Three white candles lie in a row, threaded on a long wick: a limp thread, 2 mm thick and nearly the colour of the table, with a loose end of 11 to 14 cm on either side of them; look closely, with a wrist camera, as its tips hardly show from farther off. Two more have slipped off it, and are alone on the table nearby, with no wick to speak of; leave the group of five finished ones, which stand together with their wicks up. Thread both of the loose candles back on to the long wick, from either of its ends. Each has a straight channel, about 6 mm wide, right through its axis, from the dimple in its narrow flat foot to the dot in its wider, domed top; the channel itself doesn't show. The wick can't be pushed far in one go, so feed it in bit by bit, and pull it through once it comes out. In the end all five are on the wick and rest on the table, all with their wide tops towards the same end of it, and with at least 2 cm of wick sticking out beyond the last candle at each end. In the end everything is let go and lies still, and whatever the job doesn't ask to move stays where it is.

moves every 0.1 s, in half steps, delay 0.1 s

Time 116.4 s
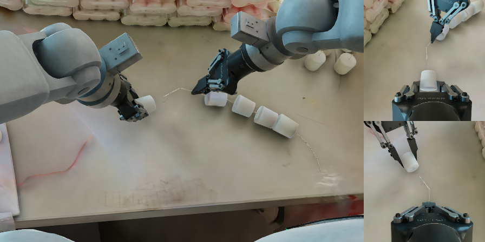C563 R542712367454589502504500600000e637585338 L518711357544587524548500412037e425599288

L506494503e501490506
L503496504
L504498502
hold
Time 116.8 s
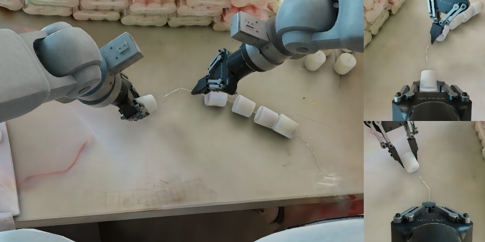C563 R542712367454589502504500600000e637585338 L518711357544587524548500412037e425599288

hold
hold
hold
hold
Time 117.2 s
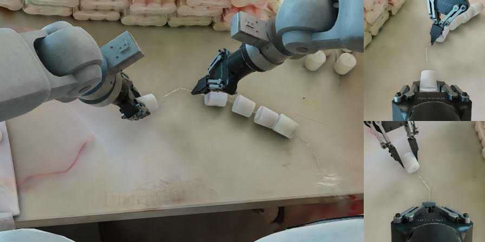C563 R542712367454589502504500600000e637585338 L519710357544587524547500412037e426599289

L509502509503498494490
L520506517505498491490
L518508514503500494490
L517502512
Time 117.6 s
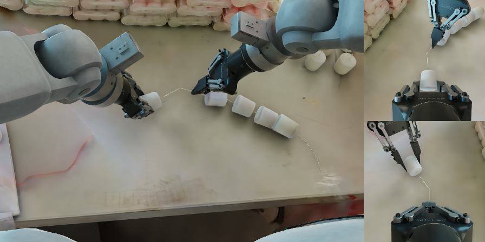C563 R542712367454589502504500600000e637585338 L521711359547584526548500412037e426600290

L517498512
L515500510
L514498516500506502490e516486530
L516496520498512504490e523480541
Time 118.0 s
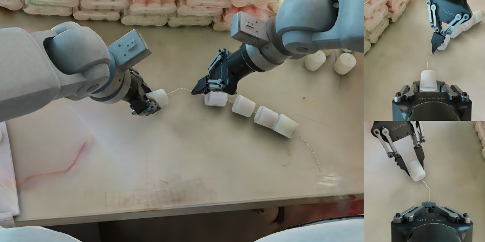C563 R542712367454589502504500600000e637585338 L525711361548584525547500412037e428600293

L513494524499520508490
L507498521499526510490
L508500519497530510490
L507498521498532512490
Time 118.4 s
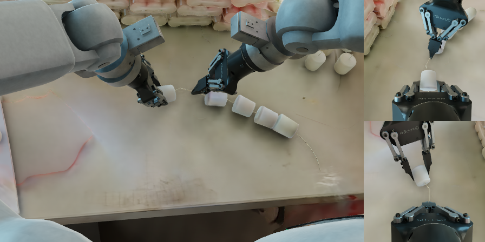C563 R542712367454589502504500600000e637585338 L529710364547587514529499404037e435596303

L507498521498532512490
L508498519498532512490
L514502516499524508490
L521504511501514506490
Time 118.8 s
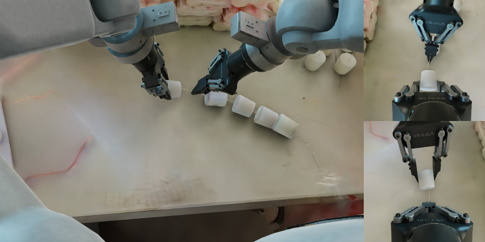C563 R542712367454589502504500600000e637585338 L531710367543590503509500400037e443593311

L512506504499506504490
L512502502500506502490
L512504504500508502490
L516502502502508502490e522490519
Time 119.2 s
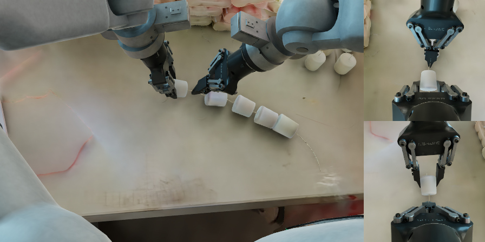C563 R542712367454589502504500600000e637585338 L535711368541591500501499400037e447593315

L510502503502506502490e516488514
R500502500499500494500 L502506502501502496490
R500506500499500490500 L500510502499500490490
R494506497500498488500 L496512501499498490490
